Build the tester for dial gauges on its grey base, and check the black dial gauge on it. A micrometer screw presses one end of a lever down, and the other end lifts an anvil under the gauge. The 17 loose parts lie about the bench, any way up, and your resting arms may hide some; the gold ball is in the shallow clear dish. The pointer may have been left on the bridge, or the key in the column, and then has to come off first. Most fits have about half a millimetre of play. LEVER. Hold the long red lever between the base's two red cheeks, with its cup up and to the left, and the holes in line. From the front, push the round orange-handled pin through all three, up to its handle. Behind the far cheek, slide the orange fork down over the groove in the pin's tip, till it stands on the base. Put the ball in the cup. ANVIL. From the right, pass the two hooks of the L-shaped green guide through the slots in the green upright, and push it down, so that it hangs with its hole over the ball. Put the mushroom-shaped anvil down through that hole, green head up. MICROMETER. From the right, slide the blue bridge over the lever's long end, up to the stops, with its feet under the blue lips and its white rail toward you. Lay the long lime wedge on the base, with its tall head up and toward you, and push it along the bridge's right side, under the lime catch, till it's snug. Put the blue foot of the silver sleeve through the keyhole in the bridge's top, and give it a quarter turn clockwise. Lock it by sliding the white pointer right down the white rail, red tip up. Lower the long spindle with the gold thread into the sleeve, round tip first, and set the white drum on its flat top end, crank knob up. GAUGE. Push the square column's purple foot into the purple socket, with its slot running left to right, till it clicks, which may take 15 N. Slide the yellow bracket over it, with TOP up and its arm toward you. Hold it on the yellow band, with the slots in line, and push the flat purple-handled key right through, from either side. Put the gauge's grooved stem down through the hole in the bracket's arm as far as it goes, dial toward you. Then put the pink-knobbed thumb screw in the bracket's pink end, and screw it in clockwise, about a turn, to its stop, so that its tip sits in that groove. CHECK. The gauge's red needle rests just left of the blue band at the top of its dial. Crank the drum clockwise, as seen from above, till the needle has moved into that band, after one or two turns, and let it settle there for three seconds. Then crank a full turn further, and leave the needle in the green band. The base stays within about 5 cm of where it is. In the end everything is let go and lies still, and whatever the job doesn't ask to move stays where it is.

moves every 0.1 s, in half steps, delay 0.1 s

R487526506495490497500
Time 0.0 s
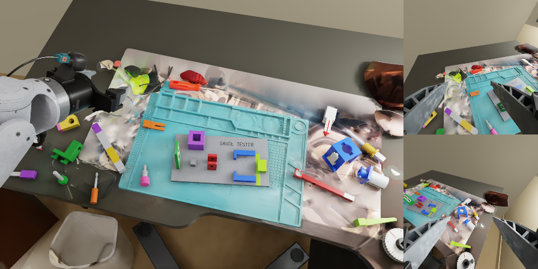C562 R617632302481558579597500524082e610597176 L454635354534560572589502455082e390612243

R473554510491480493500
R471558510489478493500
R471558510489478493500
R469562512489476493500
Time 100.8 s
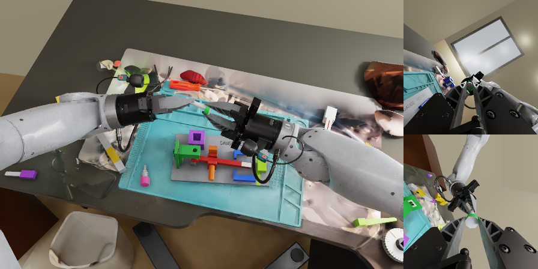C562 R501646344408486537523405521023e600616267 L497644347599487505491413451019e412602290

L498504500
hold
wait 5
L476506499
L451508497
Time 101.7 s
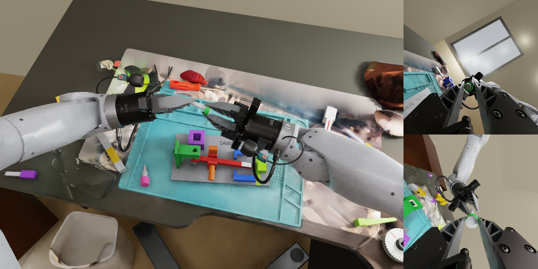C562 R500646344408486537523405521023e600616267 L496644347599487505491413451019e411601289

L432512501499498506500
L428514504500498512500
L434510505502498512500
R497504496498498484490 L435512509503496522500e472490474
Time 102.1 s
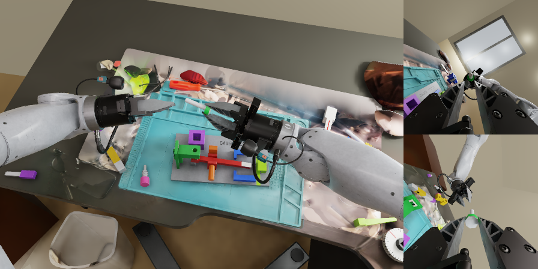C562 R500646344408485537523405521023e601614267 L482647347600494506497413451019e408600286

R495510495494496471490 L431516512504496532500e465480468
R498500498497496478490 L450500515505496520500
R500500498497496478490 L453500512503496522500
R497510494494496469490 L441512510502498532500
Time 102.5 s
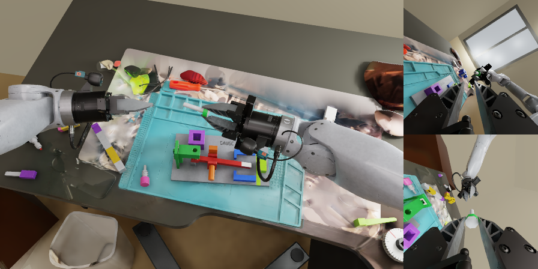C562 R499649343406504535505403525023e603609267 L472651348599513507515415450019e403597282

R497500496497498478490 L451504511505496522500
R497496496497496478490 L453504512505496522500
R497510492492494469490 L441516510502498532500
R498498498497496478490 L453504512503496524500
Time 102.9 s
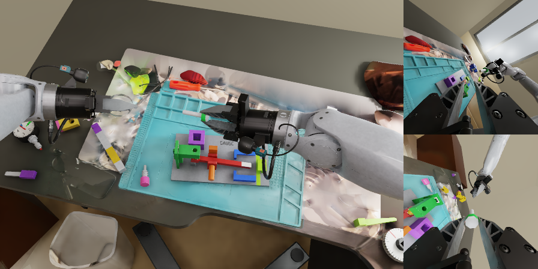C562 R499651341408525531485406530023e604603268 L460655350594533509533421449019e400593279

R496498499497496478490 L451504513503496524500
R495510493494496469490 L439512508502498532500
R493500495497496478490 L453504511503498522500
R493498495497494478490 L453504512505496522500
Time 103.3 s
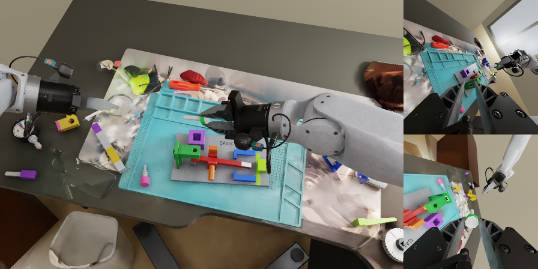C562 R498651341413540528469410532023e604597270 L450656352586549512547429448019e398589276

R495510493494494469490 L439514510504496532500
R492500497497496478490 L453504509503498522500
R491500495497496478490 L457502510503498522500
R497510492494496473490 L443512510502498530500
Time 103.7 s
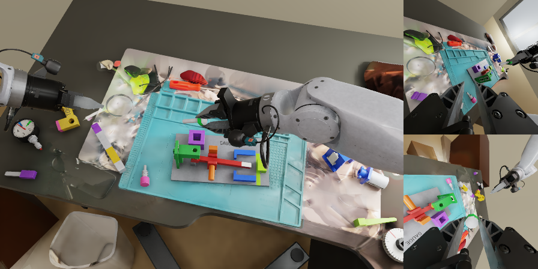C562 R498654340421557524452419535023e601591273 L439660353575565514561441447019e396587274

R491500495497494478490 L455504510503498522500
R491504495494494475490 L483498506503498508500e495504493
R495510495493494467490 L496498503e497508494
R491506495495494462490
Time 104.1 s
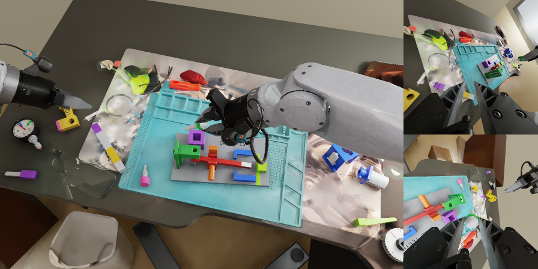C562 R497656338434573518435433536023e595586278 L434661354568571516567448447019e396587272

R491506495493494463490
R489506493493492463490
R489508495493492463490
R489508493493492463490
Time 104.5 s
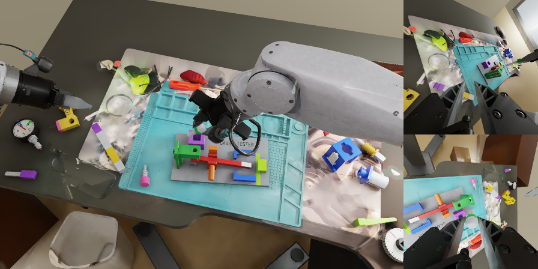C562 R497658336455589510418455536023e584579283 L434661354568571516567448447019e396587272

R491508493495494460490
R491508493495494460490
R489508493493492463490
R490512497494494473490
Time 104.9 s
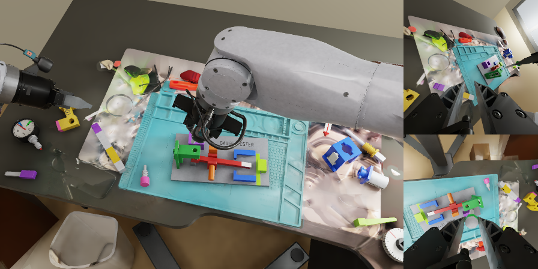C562 R497660334481598503408481534023e570575288 L434660354568571516567448447019e396587272

R490514497498496482490
R495514497498498488490
R497514496497498490490
R500512498497500492490
